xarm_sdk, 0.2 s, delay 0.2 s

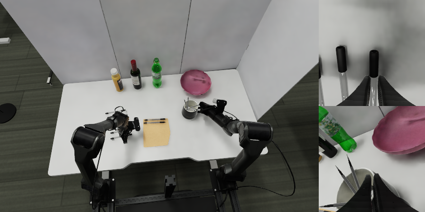R 384 -248 126, 84 43 -33, 20 -81 -55, 2. L 277 199 21, 0 8 -100, -99 -14 -1, 8. Camera -133 16 1063, 49 -2 -87, -8 -100 -2
right.set_servo_cartesian([383.6, -248.5, 125.8, -121.3, -50.1, -37.8])
right.set_gripper_position(16)
left.set_servo_cartesian([276.8, 198.8, 20.6, -179.3, 4.4, -81.8])
left.set_gripper_position(70)

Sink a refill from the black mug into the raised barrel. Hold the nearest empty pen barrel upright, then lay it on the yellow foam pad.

right.set_servo_cartesian([372.8, -252.5, 217.5, -115.1, -60.9, -42.2])
right.set_gripper_position(0)
left.set_servo_cartesian([279.3, 172.6, 82.1, -161.9, -17.6, -70.0])
left.set_gripper_position(0)
